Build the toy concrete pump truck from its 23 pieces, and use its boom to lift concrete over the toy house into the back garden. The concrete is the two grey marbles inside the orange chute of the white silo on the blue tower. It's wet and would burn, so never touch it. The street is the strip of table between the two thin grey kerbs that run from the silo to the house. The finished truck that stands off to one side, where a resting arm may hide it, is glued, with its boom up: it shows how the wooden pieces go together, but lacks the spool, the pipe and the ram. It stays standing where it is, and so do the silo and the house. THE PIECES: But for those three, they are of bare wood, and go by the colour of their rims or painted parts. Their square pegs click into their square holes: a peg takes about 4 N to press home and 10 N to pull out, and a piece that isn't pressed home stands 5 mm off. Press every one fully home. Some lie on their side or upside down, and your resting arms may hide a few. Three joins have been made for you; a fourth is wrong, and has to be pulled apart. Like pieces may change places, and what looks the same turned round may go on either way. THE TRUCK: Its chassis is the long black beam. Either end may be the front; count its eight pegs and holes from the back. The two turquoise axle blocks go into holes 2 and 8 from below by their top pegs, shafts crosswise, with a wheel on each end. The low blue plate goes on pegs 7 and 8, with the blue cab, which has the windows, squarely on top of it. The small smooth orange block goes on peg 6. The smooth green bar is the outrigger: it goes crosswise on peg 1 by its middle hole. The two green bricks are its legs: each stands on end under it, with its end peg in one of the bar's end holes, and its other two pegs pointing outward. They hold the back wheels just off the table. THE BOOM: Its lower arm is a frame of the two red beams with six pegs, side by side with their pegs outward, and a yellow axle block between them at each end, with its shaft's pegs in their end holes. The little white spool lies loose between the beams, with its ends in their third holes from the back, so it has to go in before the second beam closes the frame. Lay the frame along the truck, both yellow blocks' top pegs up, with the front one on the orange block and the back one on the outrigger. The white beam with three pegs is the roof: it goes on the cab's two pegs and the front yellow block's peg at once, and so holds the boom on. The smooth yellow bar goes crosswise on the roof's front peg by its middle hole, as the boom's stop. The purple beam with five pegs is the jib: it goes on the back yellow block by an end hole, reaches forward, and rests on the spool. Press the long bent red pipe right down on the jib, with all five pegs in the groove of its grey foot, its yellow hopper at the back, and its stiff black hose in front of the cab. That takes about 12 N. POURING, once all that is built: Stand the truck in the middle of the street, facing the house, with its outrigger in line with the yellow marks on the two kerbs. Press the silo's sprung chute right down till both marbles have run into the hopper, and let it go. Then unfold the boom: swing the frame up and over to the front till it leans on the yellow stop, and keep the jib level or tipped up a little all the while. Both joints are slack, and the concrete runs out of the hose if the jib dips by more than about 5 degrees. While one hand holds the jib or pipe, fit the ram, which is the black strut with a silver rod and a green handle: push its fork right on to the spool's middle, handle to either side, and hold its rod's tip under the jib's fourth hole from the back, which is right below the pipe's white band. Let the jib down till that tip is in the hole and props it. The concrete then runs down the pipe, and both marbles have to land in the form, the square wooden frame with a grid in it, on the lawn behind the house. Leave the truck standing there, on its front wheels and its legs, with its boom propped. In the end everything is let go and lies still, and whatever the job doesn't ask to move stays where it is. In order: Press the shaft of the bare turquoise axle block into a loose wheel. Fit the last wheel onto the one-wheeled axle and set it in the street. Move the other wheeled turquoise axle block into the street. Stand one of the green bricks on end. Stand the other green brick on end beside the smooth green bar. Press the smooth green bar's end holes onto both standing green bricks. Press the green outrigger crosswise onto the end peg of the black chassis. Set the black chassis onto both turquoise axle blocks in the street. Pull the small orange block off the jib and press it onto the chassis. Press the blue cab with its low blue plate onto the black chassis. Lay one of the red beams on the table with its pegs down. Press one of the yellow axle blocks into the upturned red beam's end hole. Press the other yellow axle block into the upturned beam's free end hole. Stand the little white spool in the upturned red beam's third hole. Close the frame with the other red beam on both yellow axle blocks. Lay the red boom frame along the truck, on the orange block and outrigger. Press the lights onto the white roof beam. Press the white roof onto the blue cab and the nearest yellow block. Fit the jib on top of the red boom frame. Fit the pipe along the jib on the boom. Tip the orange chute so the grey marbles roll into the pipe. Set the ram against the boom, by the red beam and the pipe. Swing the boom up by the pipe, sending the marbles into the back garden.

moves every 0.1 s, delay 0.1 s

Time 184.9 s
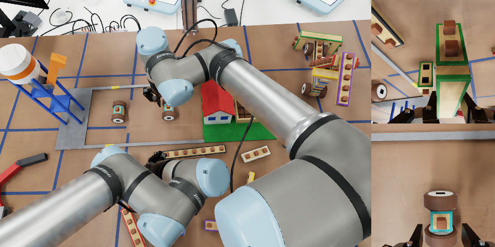C566 R474692354500600500600500502048 L456680288436574518471499404031

L501502497
L501502497501498500490
L501502497
L501501497
L501501498
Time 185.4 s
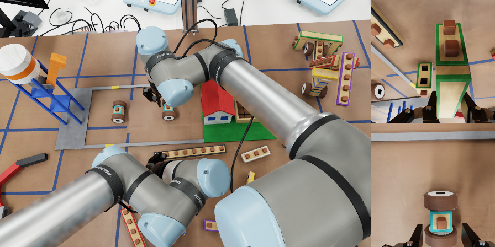C566 R474692354500600500600500502048 L456681288436574518473499404031

hold
hold
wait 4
L501500506500499500490
L502501511
L503501515
